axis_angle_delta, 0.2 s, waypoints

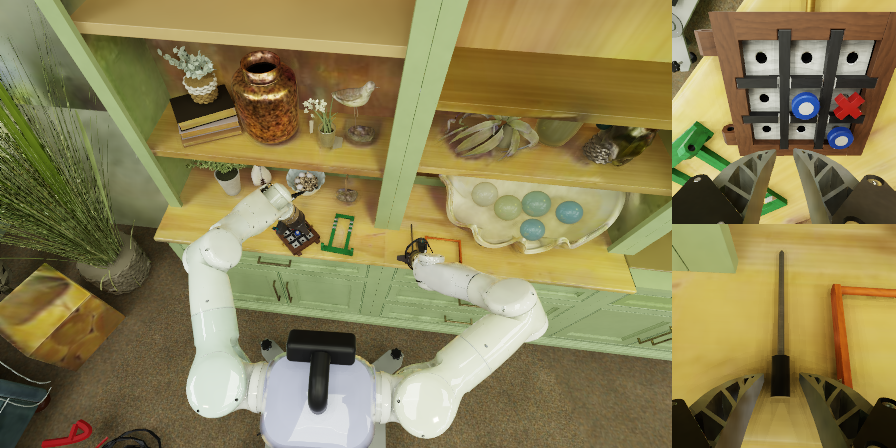R 549 -294 19, 61 0 -79, 0 -100 1, 26. L 614 132 59, 23 -26 -94, 74 67 0, 13. Camera -100 -33 1222, 54 3 -84, 7 -100 1

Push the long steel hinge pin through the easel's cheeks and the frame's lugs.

right position: 0.3 0.0 -0.5; rotation: 0.63 -0.65 -0.42 0.2; gripper: 2.6
left position: 0.0 0.0 0.0; rotation: -0.59 0.58 0.56 0.1; gripper: 1.2
